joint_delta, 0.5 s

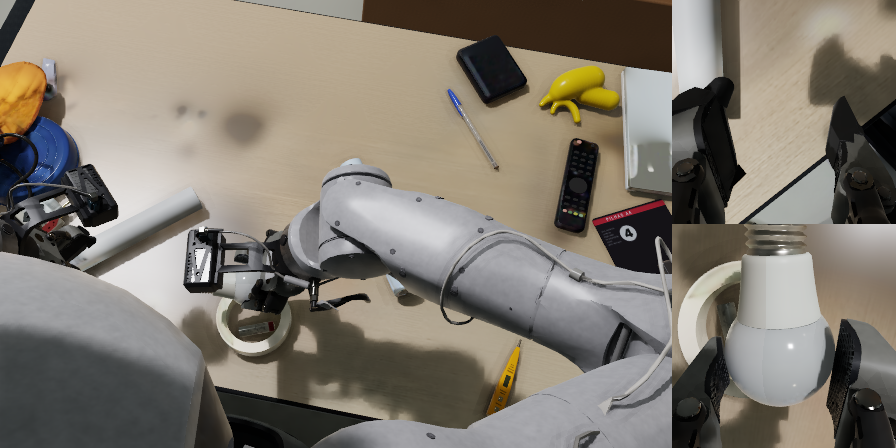R joints -16 -34 -12 -117 -40 -29 36, 258 -74 86, -9 52 -85, 98 18 0, 54. L joints 47 -28 -12 -140 41 32 -60, 232 125 117, 27 -26 -93, -70 -71 0, 46. Camera 36 -204 846, 40 4 -92, 16 -99 3

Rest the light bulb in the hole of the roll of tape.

R484520493489471502470459 L500500500500500500500499
